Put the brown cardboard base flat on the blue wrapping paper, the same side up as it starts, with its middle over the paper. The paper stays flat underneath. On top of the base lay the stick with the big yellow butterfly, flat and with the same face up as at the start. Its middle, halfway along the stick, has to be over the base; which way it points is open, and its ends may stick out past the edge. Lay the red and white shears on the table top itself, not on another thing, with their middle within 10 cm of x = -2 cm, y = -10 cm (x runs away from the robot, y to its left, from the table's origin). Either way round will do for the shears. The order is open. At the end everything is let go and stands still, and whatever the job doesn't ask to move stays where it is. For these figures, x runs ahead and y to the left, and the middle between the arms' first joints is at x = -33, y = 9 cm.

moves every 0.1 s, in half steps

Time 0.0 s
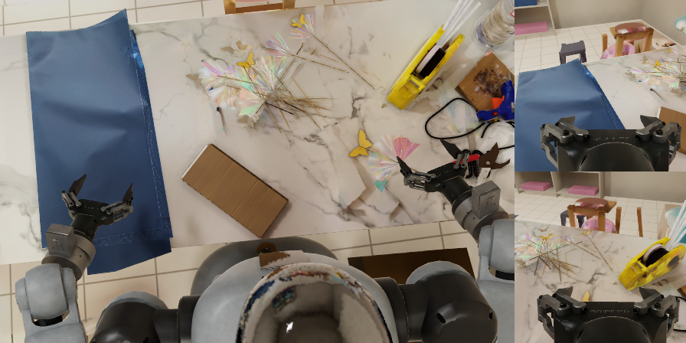C579 R581772315469558576593501537102e592732171 L415773299514559580598500482102e426722152

R504512498496492496492
R511522495493486493492
R521536494489478489483
R525544492485474485487e603456536
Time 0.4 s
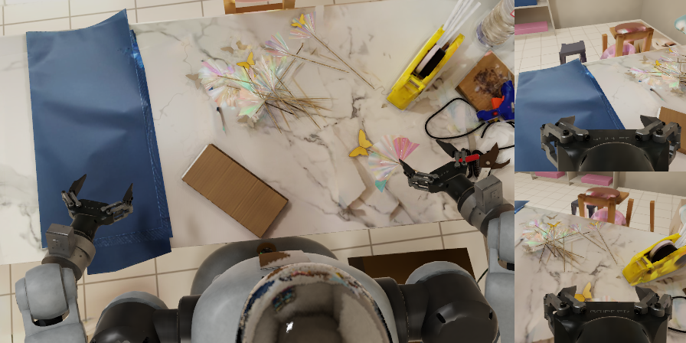C579 R582776314464564568588499548089e601729174 L415773299514559580598500482102e426722152

R527548492485472485480e608448542
R525548490485472485486
R525550488483472484480
R523548490483472484486
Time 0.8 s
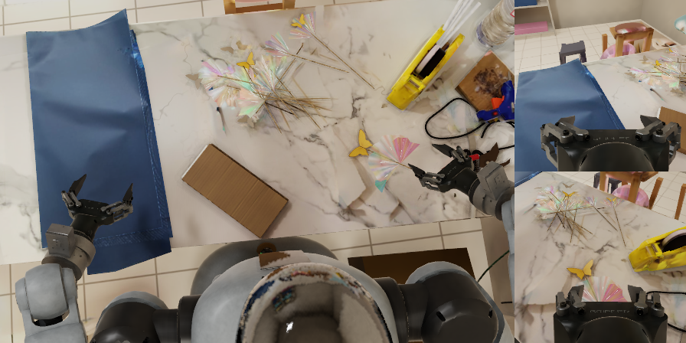C579 R587785312459574553576495565066e620720184 L415773299514559580598500482102e426722152

R523548490485472487479
R523546492485472487486e572452567
R525548492483472484480e569448573
R523544490485474485486
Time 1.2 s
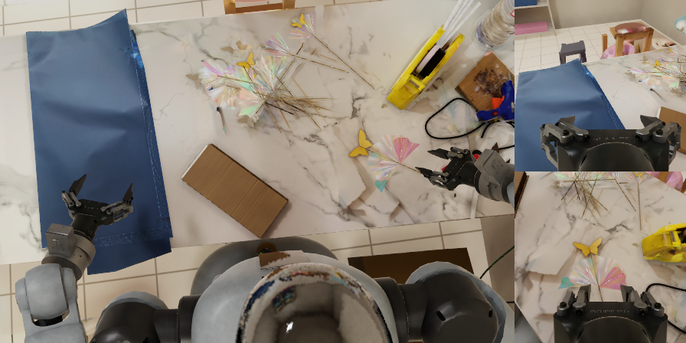C579 R591794311458583537561496579043e633712197 L415773299514559580598500482102e426722152

R517530494491484491491
R513524495493486493486
R513524495493486493488
R512522497493486493491
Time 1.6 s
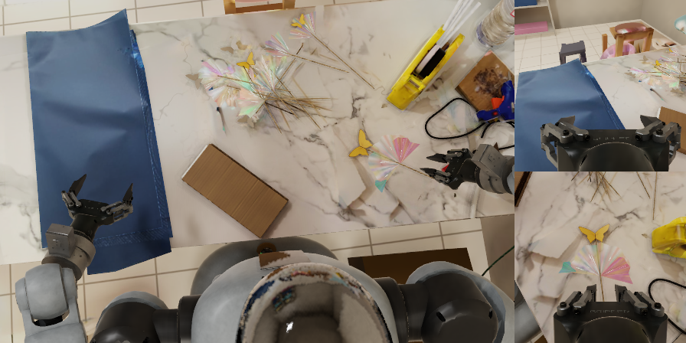C579 R593799310459587528552497585028e638708205 L415773299514559580598500482102e426722152

R510518497493488493500e520476538
R508514497494492495500
R506512497496494498493
R506512497496494498493
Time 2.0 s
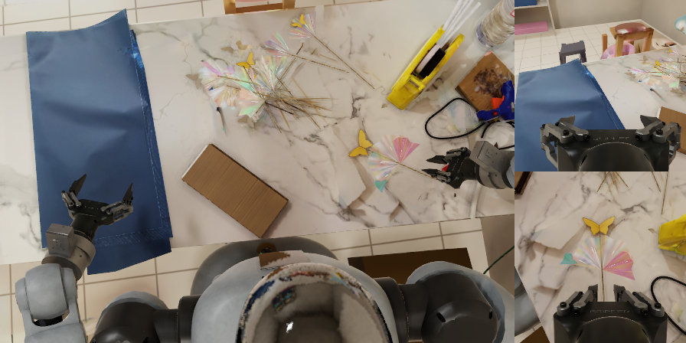C579 R595801309460589522547499588023e641704211 L415773299514559580598500482102e426722152

R506512499496492496495
R506512499496492496500
R506510499496494496500
R504506498
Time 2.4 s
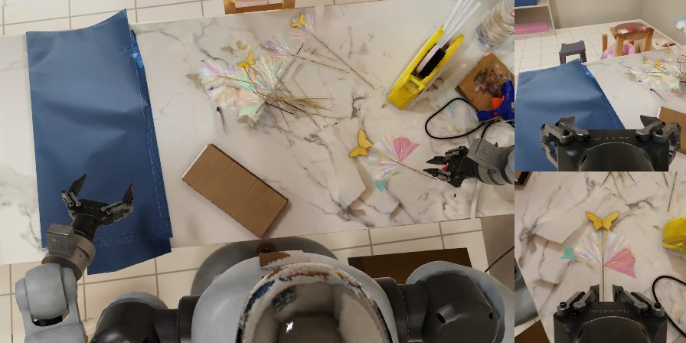C579 R596803309461590518543500590020e642702215 L415773299514559580598500482102e426722152

hold
hold
hold
R494516503
R483528506
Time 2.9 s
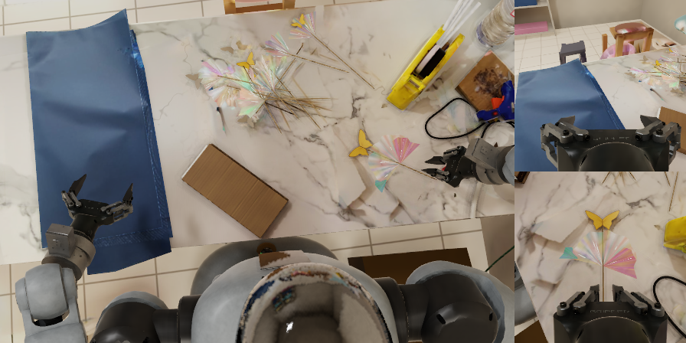C579 R595805310462591518542500591020e643702216 L415773299514559580598500482102e426722152

R479536506
R479536506
R484530504500498502500
R489524505
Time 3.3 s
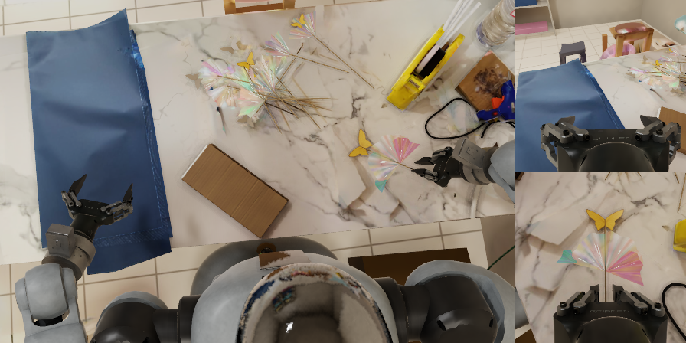C579 R591812311461590518542500591020e644703222 L415773299514559580598500482102e426722152

R495522506
R496518504
R496512502
R498510502
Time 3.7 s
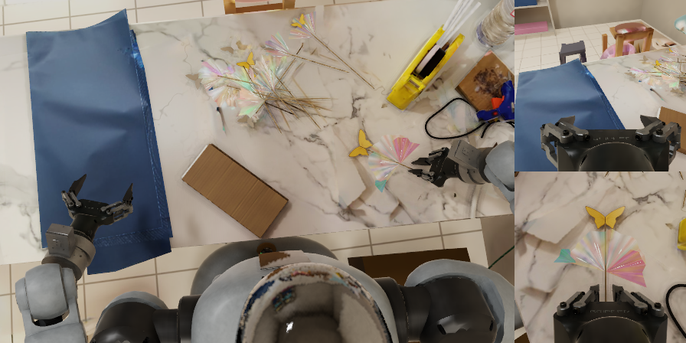C579 R590815311461590518542500591020e644704224 L415773299514559580598500482102e426722152

R500510502
R500512502
R500512504
R498510502
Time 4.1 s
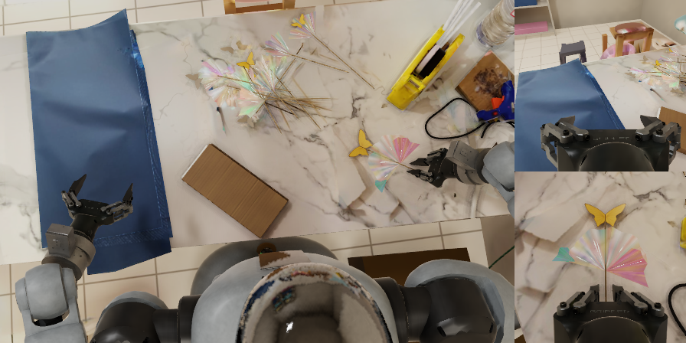C579 R590817311461590518542500591020e644705224 L415773299514559580598500482102e426722152

R498506502
R500504500
R502504498
R502504496
R502504496
R502504496
R502504496
R502504496
R502504496
R502504496
R502504496
R502504496
R502504498
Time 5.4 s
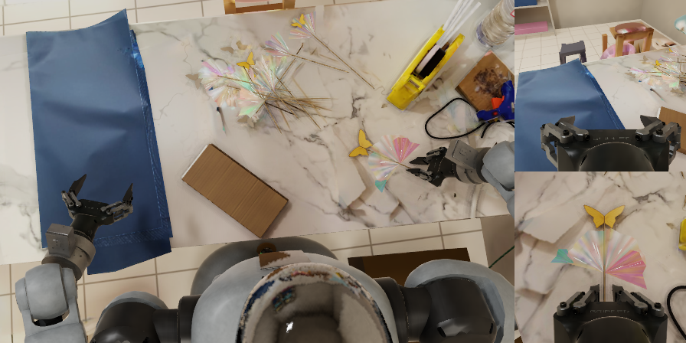C579 R590817312460590518541500591020e643706224 L415773299514559580598500482102e426722152

R502504496500500498488
R502504496500500498488
R502504498500502498484
R504506502500502498491
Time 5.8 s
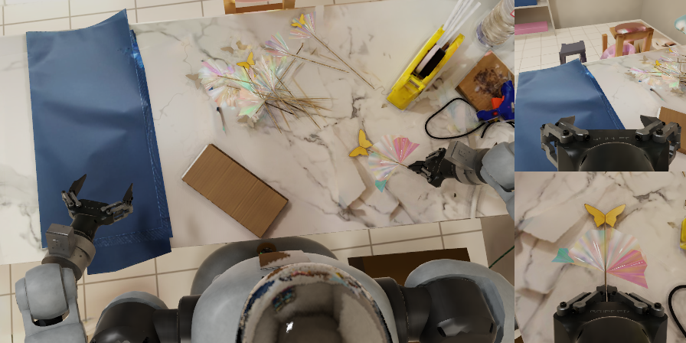C579 R589817312461590518542500591002e643706224 L415773299514559580598500482102e426722152

R502504500
R502504498
R492498503
R479492508
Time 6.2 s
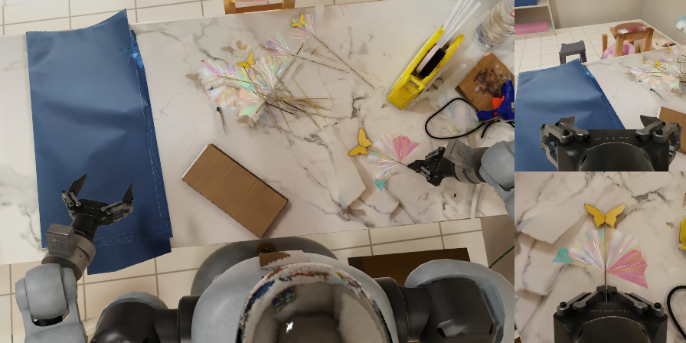C579 R589817312462591518542500591002e643706224 L415773299514559580598500482102e426722152

R473476509
R469458509
R477440512
R483434506
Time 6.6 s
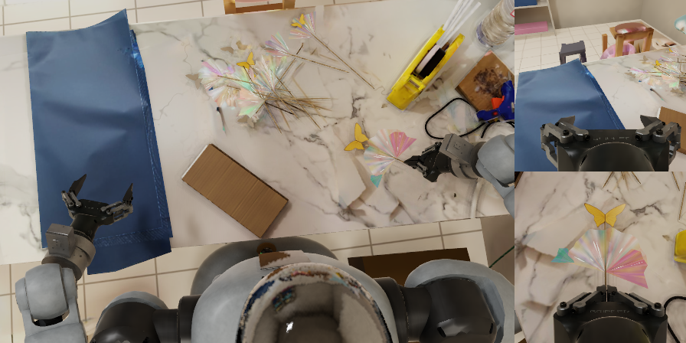C579 R585810314462591518543500590002e644704225 L415773299514559580598500482102e426722152

R489442505
R490454503e506474501
R490474501e506480505
R494488501
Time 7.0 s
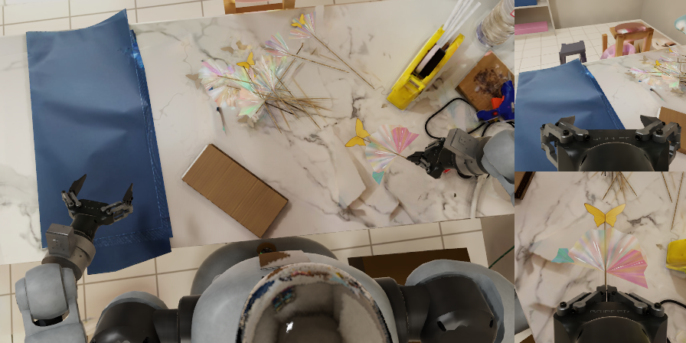C579 R585803314462591518542500591002e645700225 L415773299514559580598500482102e426722152

R494496499
R494494503
R494494501
R494496501
R496496502
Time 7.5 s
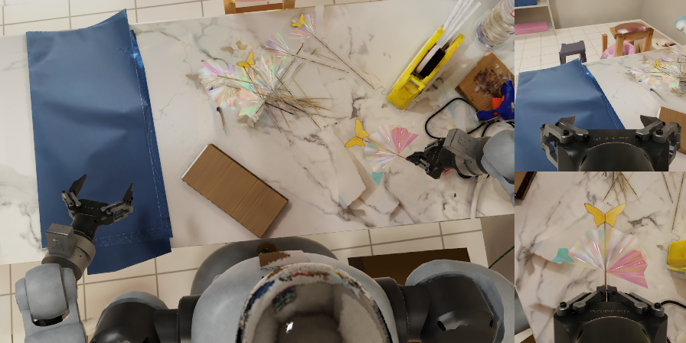C579 R584802314462591518542500591002e645700225 L415773299514559580598500482102e425722152

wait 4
R482500496 L506504505500510502500
R465500493500502500498 L513510507497520506500
R443502483 L515518509495528510500
R434502480500504502498 L521520512495532510500e405470531
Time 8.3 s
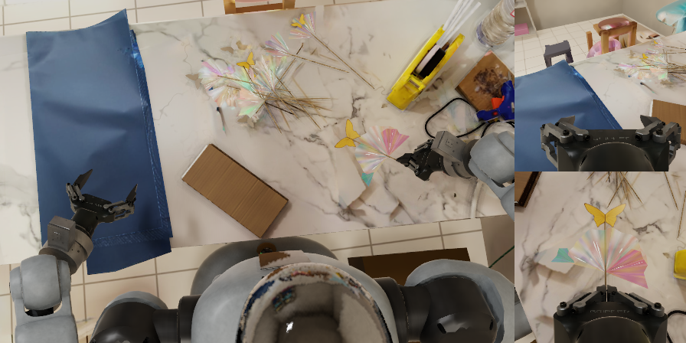C579 R577802313462591519544499590002e645701226 L418774301524561576594504467102e415720155

R428502477e502498520 L519522514497534510494e400466539
R426500479500504502498e502500526 L521524512495536510494
R432502477 L519524510493536509493
R428500477498502500498 L519520514495534510500
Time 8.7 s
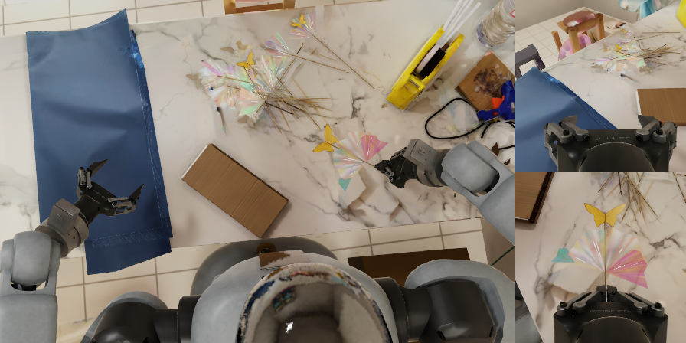C579 R563803309463590520547500588002e645702231 L423778304538565565582509443095e397715165

R427500481500504502498 L517522514497534510500
R432500479500502500498 L519522512497536510500
R432502477500502500498e502472581 L519524512495536512500
R432502479500502498498 L519522514495534512500
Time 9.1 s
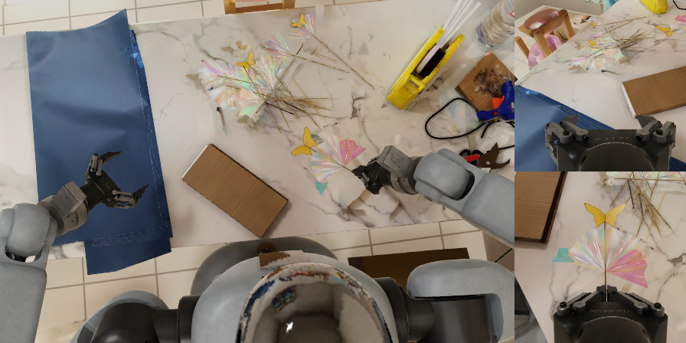C579 R550803306462590522550500587002e645700243 L428783306548570552564513424094e383711179

R428502477500504498498e489488595 L519520514495534510494
R424500477e482498601 L517522514495536510494
R418500474500502498498e476508604 L517522514495536512493
R418500474500502498498e468520599 L517522514495534512500
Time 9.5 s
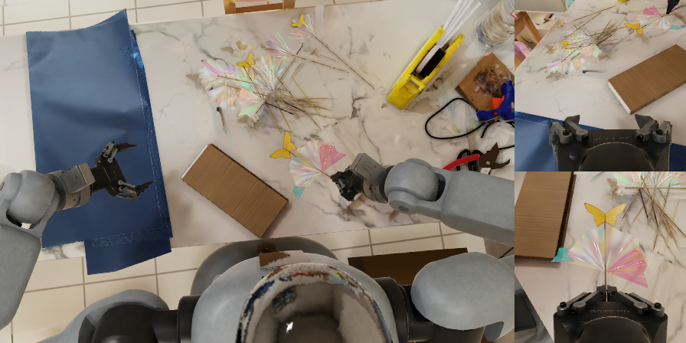C579 R536803302464590523554500584002e642701259 L433786309555575537541514410087e371702198

R422498477 L519520512495534510500
R428500479500502500498 L515522513495534510500
R428502477 L513524513497534512495
R428502477500502502498 L509526511497536514495
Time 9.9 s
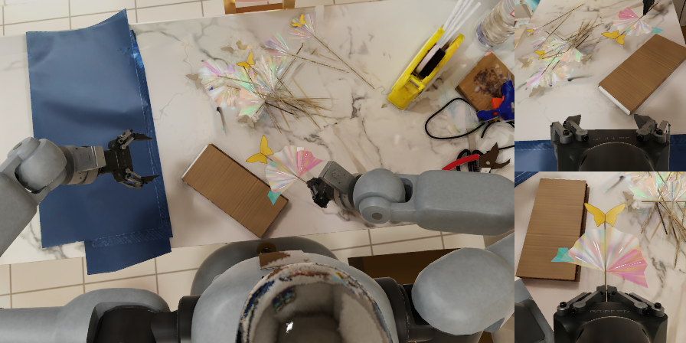C579 R522803299465590524556499583002e634709273 L438789312557579521516515402084e364678228

R430502477 L512530503493538513495
R428502477498504502498e441542567 L515528507493534511500
R428500479e433538572 L517522516495534512500
R431502483502502498498 L519520516497536510500
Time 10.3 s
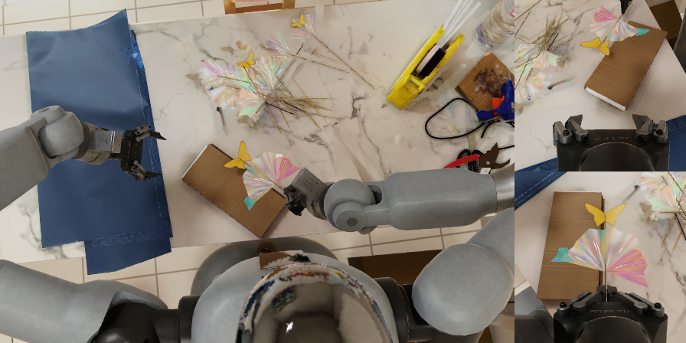C579 R508803295465590525558500581002e623718285 L442794313554584503488511401080e372663257

R431504481500504500498 L516520518497536510495
R428506477e423538553 L515522515495534512495
R433508484500504500498e420526555 L518520518497534512494
R441512486 L518520518497536510500
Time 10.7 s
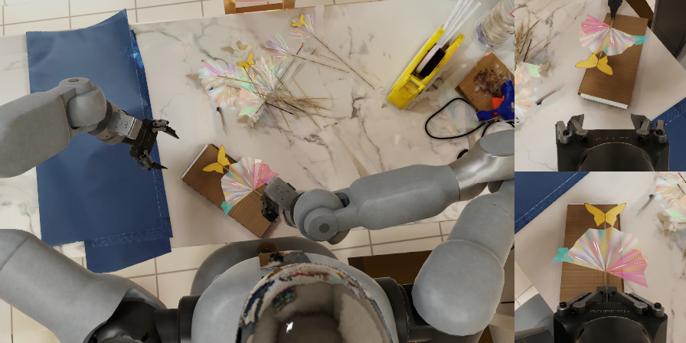C579 R495804291466590526561500579002e608726294 L446798315546588487463506407074e382662275

R453524488 L519520516497536510500
R465536489 L516520520497534512500
R482536494e463492531 L515516515497528510500
R492530495e471478535 L511512515499524506500
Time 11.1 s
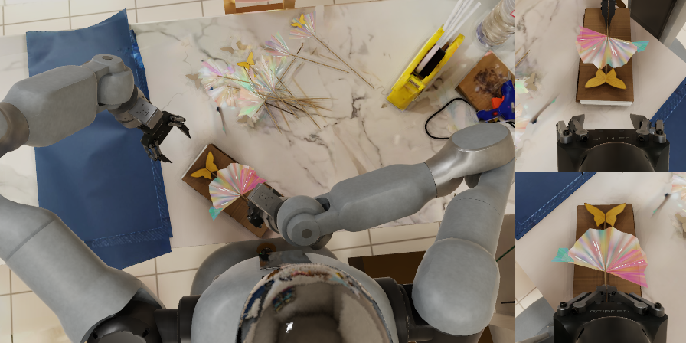C579 R488809289466590526561501579002e600729298 L449802318536590476442501418073e392663287

R500516504502500498514 L503508508500512504500
R502508502500500500514 L502502504
R500502500500500500512
hold
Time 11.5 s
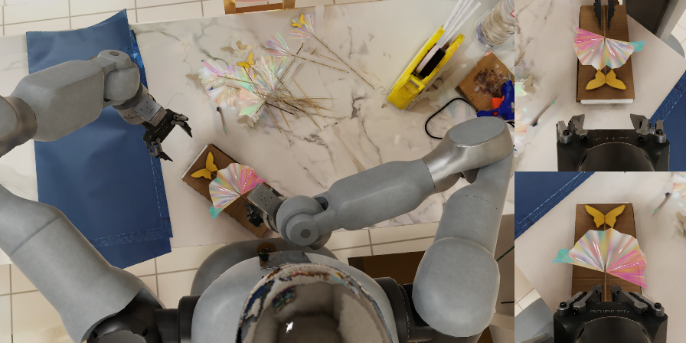C579 R488810289466590526561500579015e598727300 L449803319534591475440500420073e394663289

hold
hold
hold
R504492498
R506482497
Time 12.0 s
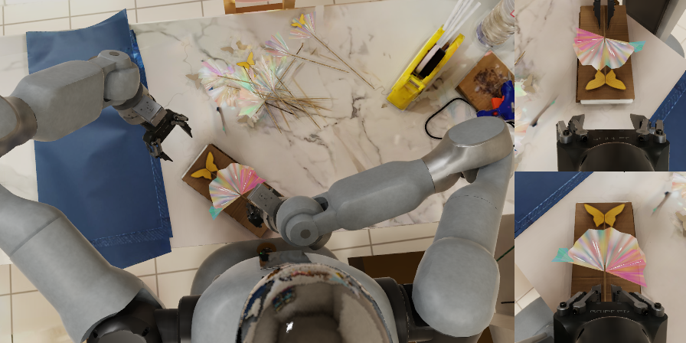C579 R489810289466591526561500579015e598727300 L449803319534591475440500420073e394663289

R507472495500500500515
R507472495502500500515e498468522
R505474494502498502511e496464526
R504480496
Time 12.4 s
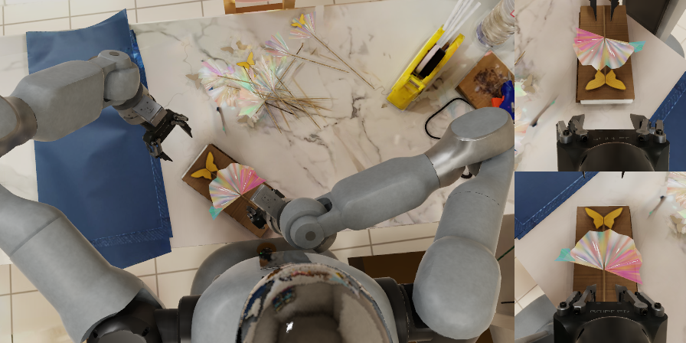C579 R490805288466590527561500579030e598723303 L449803319534591475440500420073e394663289

R504484496
R505488494500500500510
R504488496500500500510e495480514
R502486496500500500507e494476518
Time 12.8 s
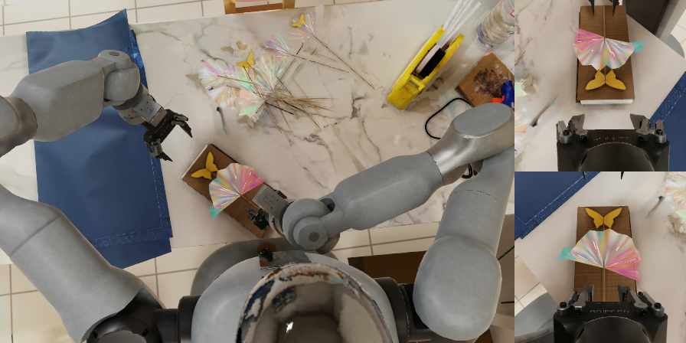C579 R491803287466590526561500579038e599720304 L449803319534591475440500420073e394663289

R502486496
R502492496
R500496498
hold
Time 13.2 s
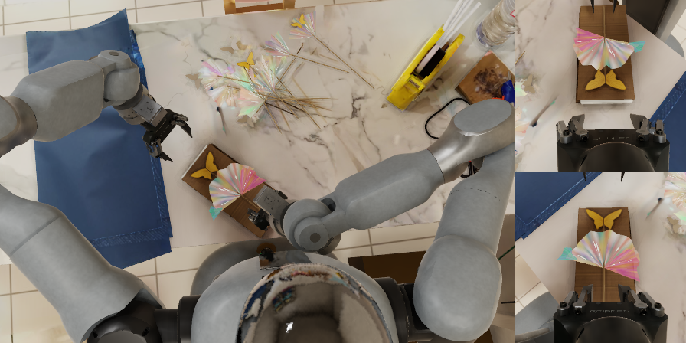C579 R492802287466590526561500579039e598718305 L449803319534591475440500420073e394663289

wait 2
R515500487494500495506
R531500475491500489506
R545500468488500483514
R548500462488498483511e492472517
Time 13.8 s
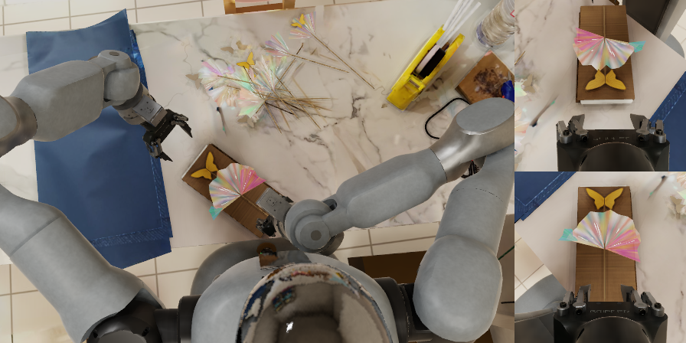C579 R499803281475595519561500579050e598717306 L449803319534591475440500420073e394663289

R528498479493498489507e488468521
R526500482493498491511
R528500481493500489510
R528500481493500489507e486474517
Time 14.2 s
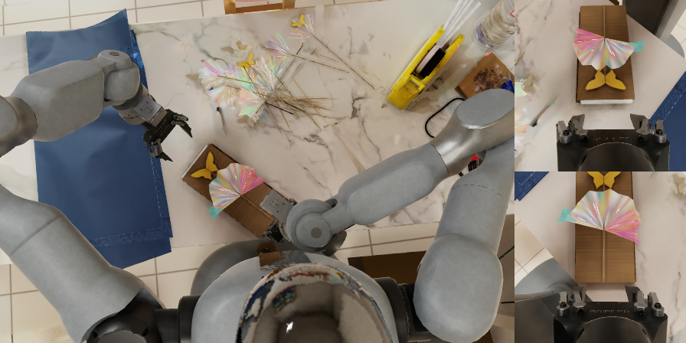C579 R505803277483598513561500579062e597713309 L449803319534591475440500420073e394663289

R520500482495500493500e482466522
R513500491498498496500
R513502489496498496506
R511500489496500496506
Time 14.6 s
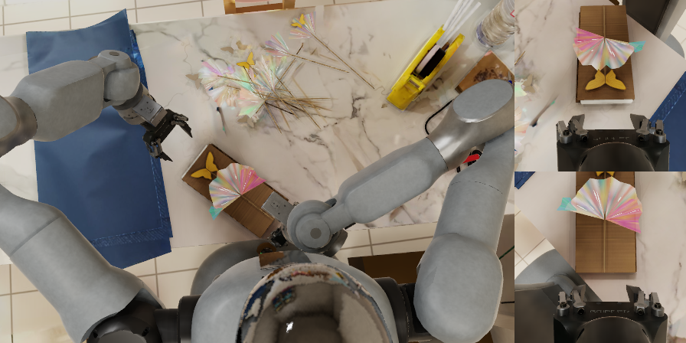C579 R508803274486598511561500579066e595708312 L449803319534591475440500420073e394663289

R511500491496500496505e485474515
R509500493e480470518
R508500497498498496500
R511500491
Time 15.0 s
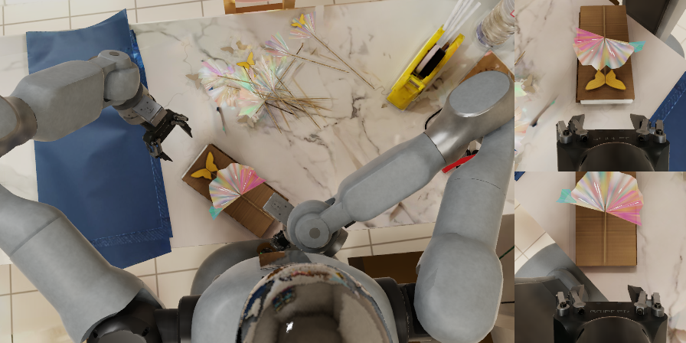C579 R510803273489599508561500579069e592705314 L449803319534591475440500420073e394663289

R507500495498500498500
R504500496e491486507
Re491486507
hold
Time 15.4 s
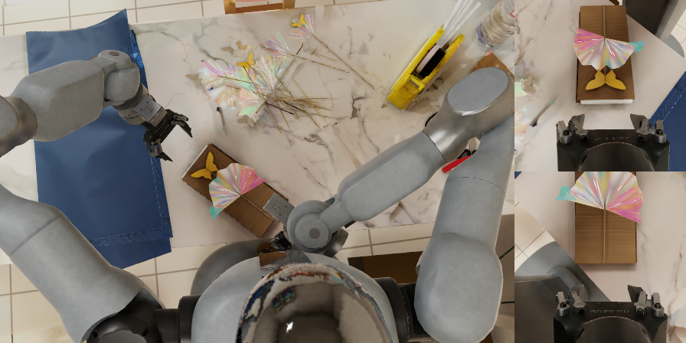C579 R511803272490599508561500579069e591703315 L449803319534591475440500420073e394663289

hold
hold
R495514506 L504518496
R489528511 L509534493
R491546515500498498500 L511550491
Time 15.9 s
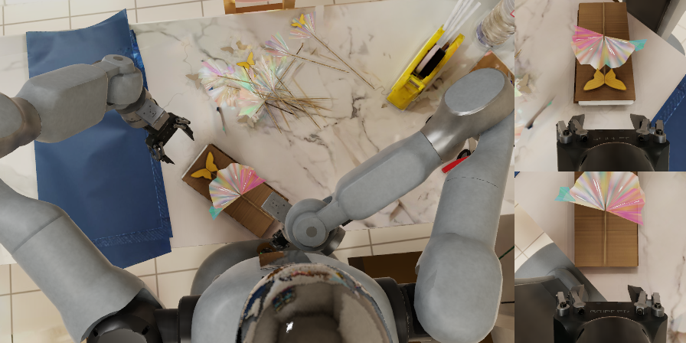C579 R509807273489599508560500580069e590705315 L451807317534591474440500420073e395666291

R493554511 L510554497
R493548511 L509550495
R491538511 L511542495
R485520515 L517524492
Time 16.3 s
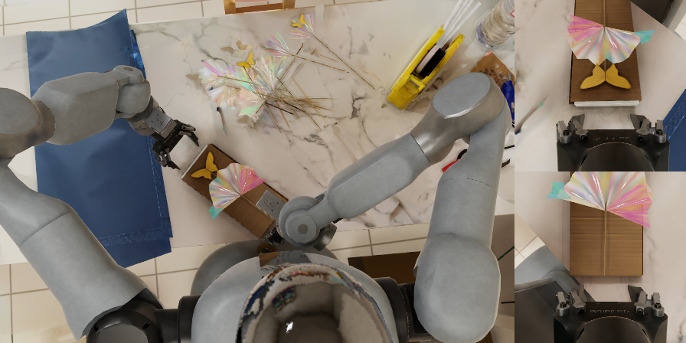C579 R507815275490599508560500580069e587708314 L453816316534591474440500420073e397672294

R483508514 L521508488
R481500514 L521500488
R483500514 L519498488
R489500511 L513498495
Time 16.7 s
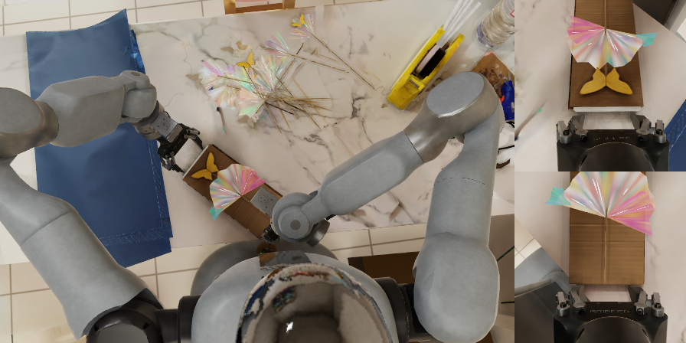C579 R505816276491599507560500580070e585709315 L455817314533591475440500420073e397672294

R491498511 L513498495
R491498511 L513498495
R491498511 L513498495
R491490511 L513490495
R491482511 L511484495
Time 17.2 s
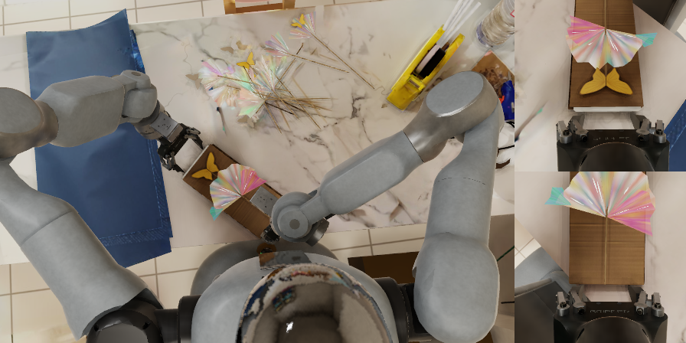C579 R505815276491599506560500580070e585708315 L455816314533591475440500420073e397671294

R491472511 L509474495
R491466511 L509468493
R491464511 L511466493
R491464511 L511468493
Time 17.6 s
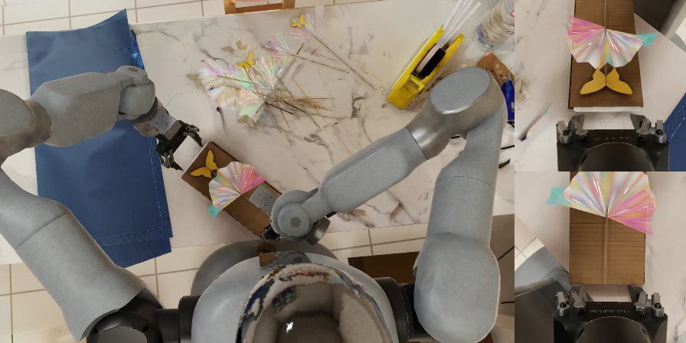C579 R505810276491599506560500580070e585705316 L455810315533591475440500420073e396668292

R491470511 L511474493
R491476511 L511480493
R493486509e495480506 L511488493
R493492511e495484506 L511494493
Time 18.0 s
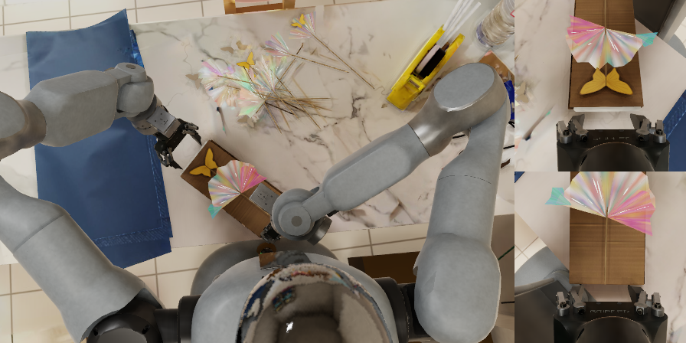C579 R505806277491599506560500580070e585703317 L455808315533591476440500420073e395666291

R493496509 L511496491
R491496509 L509496491
R491496509 L511498491
R493496509 L511498493
R493496509 L511498493
R493496509 L511498493
R493496509 L511498493
R493498509 L511498493
R493498509 L511498493
R493496509 L511498493
R493496509 L511498493
R483496514504498502500 L499498492498496496500
R472496517504496502500 L487498489498494496500
